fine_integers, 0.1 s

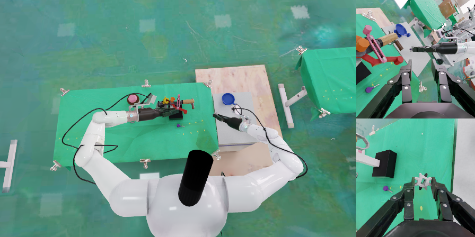R 473 -254 132, 54 52 -67, 12 -83 -55, 30. L 450 32 328, 23 -89 -39, -54 -45 71, 37. Camera 55 30 1415, 30 -1 -95, -3 -100 0
47327,-25363,13230,-24291,758,-7587,3042,44985,3241,32829,19705,-4385,6117,3675

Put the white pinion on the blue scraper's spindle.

46694,-24374,14657,-23376,1061,-7981,0,44243,2564,33212,19611,-3603,5478,3582
